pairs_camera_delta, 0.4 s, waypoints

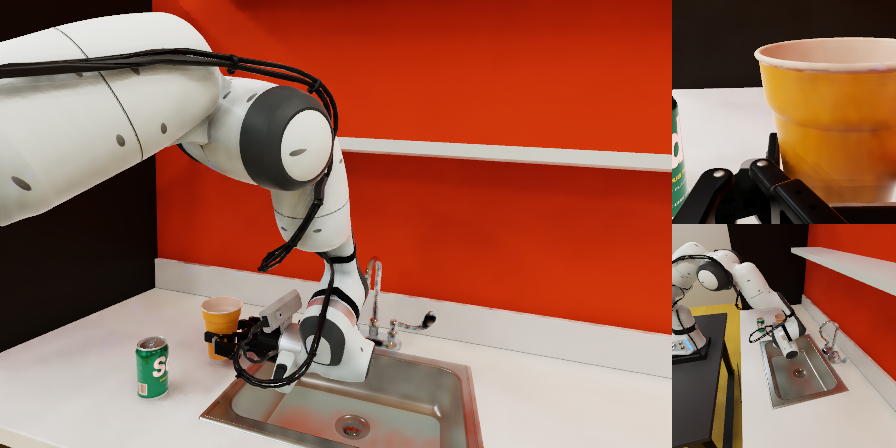R -258 231 796, -94 -11 33, 34 -14 93, 69. Camera 559, 6 -98 -17

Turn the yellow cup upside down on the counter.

position x=+1 y=-20 z=-6 rotation rx=-0.9 ry=-0.3 rz=+0.1 grip=-40
